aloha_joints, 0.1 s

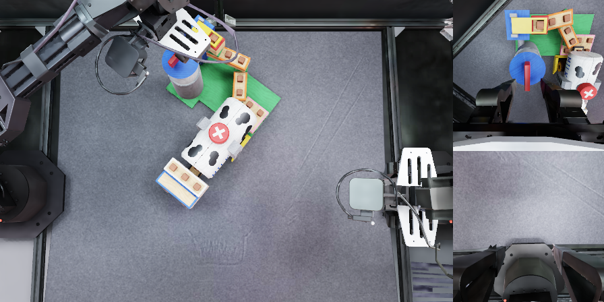R joints 3 -41 38 -2 87 4, -1 -305 202, 1 3 -100, 100 -2 1, 53. L joints 34 26 -38 0 104 162, 267 84 226, -3 2 -100, -61 -79 0, 39. Camera 2 -9 844, 12 0 -99, 0 -100 0
[0.590, 0.455, -0.663, -0.007, 1.811, 2.830, 0.72, 0.060, -0.710, 0.672, -0.030, 1.523, 0.075, 0.98]

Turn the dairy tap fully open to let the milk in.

[0.587, 0.432, -0.662, -0.016, 1.804, 2.837, 0.74, 0.078, -0.699, 0.686, -0.029, 1.527, 0.076, 1.00]
